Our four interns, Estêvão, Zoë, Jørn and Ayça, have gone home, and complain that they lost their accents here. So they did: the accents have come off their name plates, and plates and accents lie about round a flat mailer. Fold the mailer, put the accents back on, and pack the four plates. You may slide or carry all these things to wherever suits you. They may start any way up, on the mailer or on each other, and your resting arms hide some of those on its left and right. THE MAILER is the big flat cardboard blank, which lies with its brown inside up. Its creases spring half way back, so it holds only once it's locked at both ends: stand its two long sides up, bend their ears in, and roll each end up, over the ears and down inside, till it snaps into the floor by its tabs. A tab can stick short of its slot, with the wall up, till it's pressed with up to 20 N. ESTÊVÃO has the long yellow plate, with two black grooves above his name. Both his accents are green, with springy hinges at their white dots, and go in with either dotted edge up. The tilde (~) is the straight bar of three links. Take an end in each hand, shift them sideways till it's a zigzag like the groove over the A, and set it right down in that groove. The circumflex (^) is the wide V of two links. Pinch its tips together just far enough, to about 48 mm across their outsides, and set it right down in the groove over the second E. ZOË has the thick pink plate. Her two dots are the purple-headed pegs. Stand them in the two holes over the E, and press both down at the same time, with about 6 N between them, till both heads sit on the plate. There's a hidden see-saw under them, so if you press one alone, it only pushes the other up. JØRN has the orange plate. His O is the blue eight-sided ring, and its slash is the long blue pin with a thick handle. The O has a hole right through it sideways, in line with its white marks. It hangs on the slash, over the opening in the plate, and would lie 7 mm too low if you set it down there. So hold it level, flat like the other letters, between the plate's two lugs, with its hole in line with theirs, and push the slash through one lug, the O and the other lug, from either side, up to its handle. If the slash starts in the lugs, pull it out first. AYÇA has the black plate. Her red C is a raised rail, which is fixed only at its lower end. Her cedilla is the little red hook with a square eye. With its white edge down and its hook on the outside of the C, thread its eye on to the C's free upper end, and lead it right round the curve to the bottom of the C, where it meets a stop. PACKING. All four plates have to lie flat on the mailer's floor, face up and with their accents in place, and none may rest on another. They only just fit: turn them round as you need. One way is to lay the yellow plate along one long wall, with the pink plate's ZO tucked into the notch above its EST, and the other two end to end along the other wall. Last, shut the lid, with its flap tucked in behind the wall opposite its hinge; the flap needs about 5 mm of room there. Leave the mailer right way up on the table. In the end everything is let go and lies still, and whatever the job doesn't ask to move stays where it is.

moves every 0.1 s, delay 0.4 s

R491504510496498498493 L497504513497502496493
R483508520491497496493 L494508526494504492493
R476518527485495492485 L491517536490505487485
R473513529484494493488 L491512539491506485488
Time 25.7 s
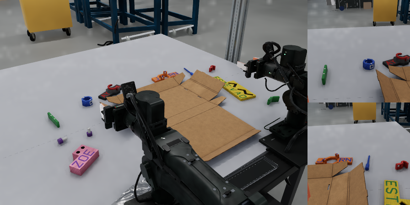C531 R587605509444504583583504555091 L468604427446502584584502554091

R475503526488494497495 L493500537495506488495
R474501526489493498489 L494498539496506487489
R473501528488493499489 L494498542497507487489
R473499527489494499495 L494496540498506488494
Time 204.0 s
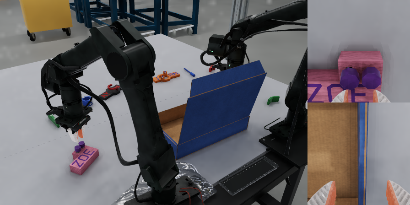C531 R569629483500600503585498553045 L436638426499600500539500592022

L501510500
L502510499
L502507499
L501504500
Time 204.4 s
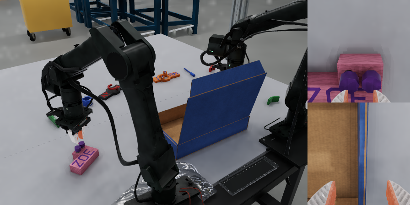C531 R569629483500600503585498553045 L435639427498600501539500592022

L501503500
L500503500
L500503500
L501503500
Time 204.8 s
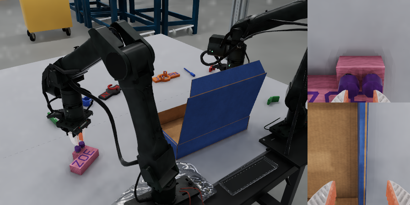C531 R569629483500600503585498553045 L436641426499600500539500592022

L501503500
L500503500
L501503500
L501503500
L500503500
L500503500
L501503500
L501505499
L502506498499500498500
L505510497498500496500
L506514495497500495500
L508516494497500495500
L509517493497500494500
L511520492496500493500
L513522491495500493500
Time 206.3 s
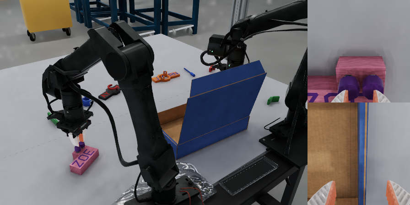C531 R569629483500600503585498553045 L436642426500600500539500592022

L514524490495500492500
L515523489494500492500
L515522489494500492500
L515523489494500491500
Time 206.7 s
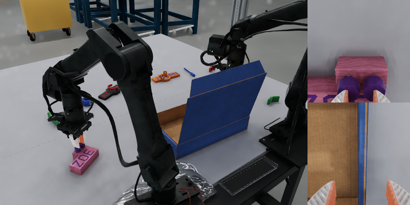C531 R569629483500600503585498553045 L436643426501600499539501592022

L515523488494500491500
L515523489494500492500
L515523489494500492500
L515523489494500492500
L514521489494500492500
L513520490495500493500
L510516492496500494500
L508513494497500495500
L505509496498500497500
L502505498499500498500
L501503500500500499500
L499501501501500500500
L498500501
L498499501
L498499501
L498499502
L498500502
L498500502
L498500501
L498499501
L498499502
L498499502
L498500501
L498500501
L498499501
L498499502
L498500501
L493487505503500503500
L488475509505500506500
L488466509505500506500
L489459508505500506500
L490458506505502505500
L491460504505503505500
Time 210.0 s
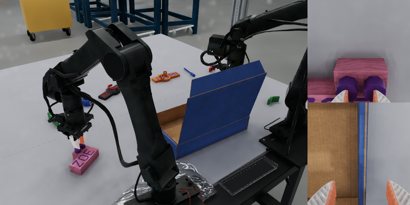C531 R569629483500600503585498553045 L436644426501600500539500592022

L492470501505511504505
L492479497505517504505
L493487494505523502508
L496492492505526501506
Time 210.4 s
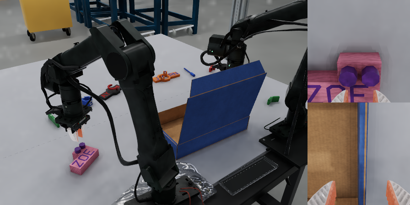C531 R569629483500600503585498553045 L435636427499600501539500592022

L499496490505528500509
L502499489505529500506
L502500490505530500508
L502499490505530500506
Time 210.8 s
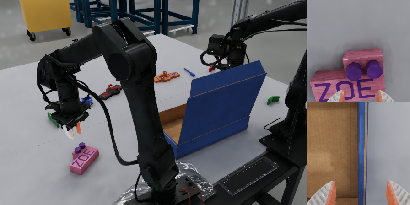C531 R569629483500600503585498553045 L434633425500600503554497584031

L502499491506530501509
L501500491507530501506
L502500490507530501508
L502499491508530501506
